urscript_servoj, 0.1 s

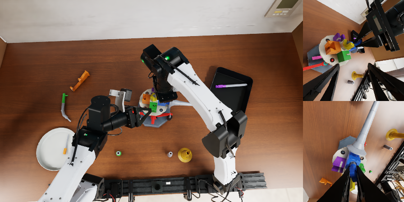R joints 34 119 122 -93 0 113, 323 -30 198, 0 0 -100, -98 -20 0, 14. L joints -17 62 37 -8 39 -30, 267 49 210, 41 -81 -42, -38 -58 72, 64. Camera 30 31 903, 37 -2 -93, -5 -100 0
servoj([0.5968, 2.0849, 2.1248, -1.6175, -0.0013, 1.9728]) # right
rq_move(217) # right
servoj([-0.3032, 1.0856, 0.6474, -0.1395, 0.6808, -0.5182]) # left
rq_move(82) # left

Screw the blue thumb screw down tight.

servoj([0.5945, 2.0848, 2.1379, -1.6237, 0.0035, 1.9766]) # right
rq_move(218) # right
